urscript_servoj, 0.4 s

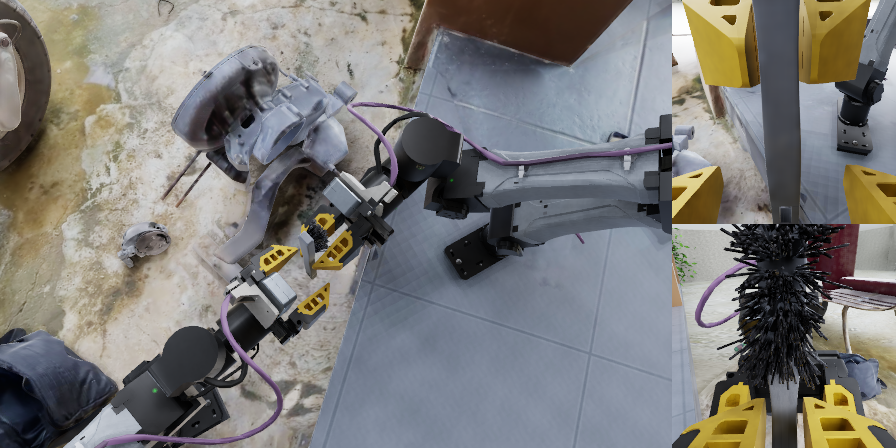R joints 50 66 27 43 -55 6, 94 -16 447, -26 96 5, 96 26 -3, 14. L joints -75 58 23 27 1 -1, 88 1 390, 24 -96 -14, -97 -24 2, 58. Camera 1 2 976, 21 -11 -97, -48 -88 0
servoj([0.8724, 1.1447, 0.4788, 0.7535, -0.9559, 0.1008]) # right
rq_move(215) # right
servoj([-1.3075, 1.0058, 0.3949, 0.4728, 0.0258, -0.0136]) # left
rq_move(96) # left

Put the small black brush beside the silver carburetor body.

rq_move(255) # right
servoj([-1.3147, 1.0159, 0.4311, 0.4984, 0.0016, -0.0164]) # left
rq_move(107) # left
